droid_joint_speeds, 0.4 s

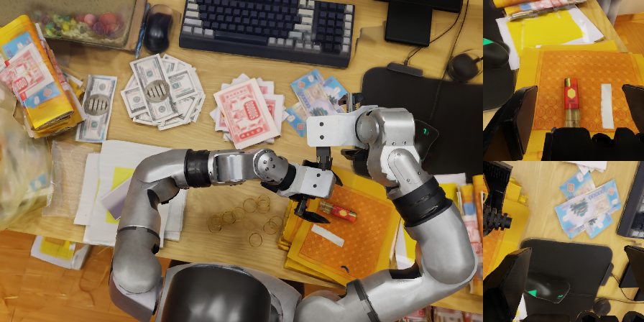R joints -105 -74 77 -4 22 28 75, 324 -142 204, 26 17 -95, 93 24 29, 75. L joints -72 20 -59 -2 -51 40 -28, 205 -156 116, -18 -84 -51, -98 19 2, 69. Camera 80 -8 944, 20 4 -98, 19 -98 0

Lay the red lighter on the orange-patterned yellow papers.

done
